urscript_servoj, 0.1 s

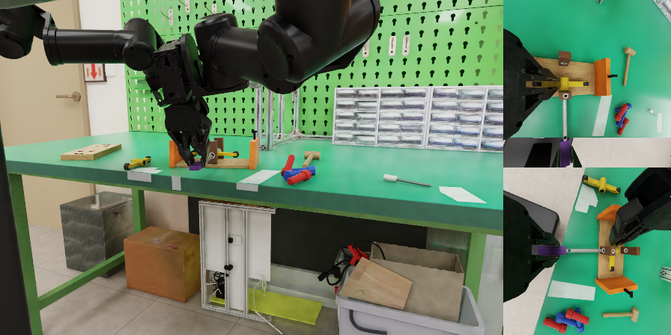R joints -18 -24 52 -111 -99 53 -85, 334 -23 46, 38 6 -92, 30 -95 6, 22. L joints -42 29 -61 -91 13 57 -42, 485 57 45, 15 -45 -88, -96 -29 -1, 14. Camera -280 -426 172, 90 40 -19, 41 -91 0
servoj([-0.3167, -0.4127, 0.9123, -1.9358, -1.7351, 0.9189, -1.4827]) # right
rq_move(204) # right
servoj([-0.7320, 0.5070, -1.0656, -1.5942, 0.2284, 0.9920, -0.7379]) # left
rq_move(223) # left

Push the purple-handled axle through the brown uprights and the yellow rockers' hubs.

servoj([-0.3250, -0.4092, 0.9122, -1.9285, -1.7409, 0.9220, -1.4819]) # right
rq_move(255) # right
servoj([-0.7331, 0.5079, -1.0654, -1.5929, 0.2254, 0.9919, -0.7349]) # left
rq_move(255) # left
